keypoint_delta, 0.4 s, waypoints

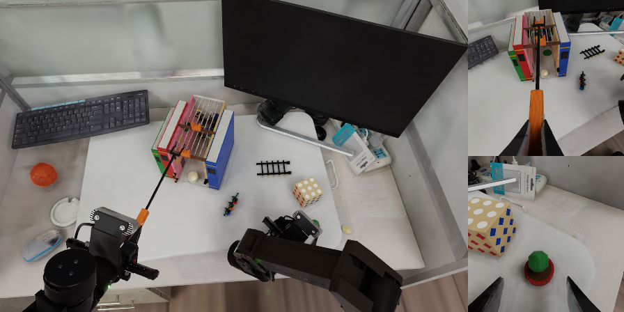R 187 808 238, 68 43 59, 65 2 -76, 59. L -191 604 179, 28 52 81, 94 2 -34, 14. Camera 851, 0 87 49, 100 0 0

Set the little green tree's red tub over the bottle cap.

R522534518499499502505498495 L500500500487500505513501496
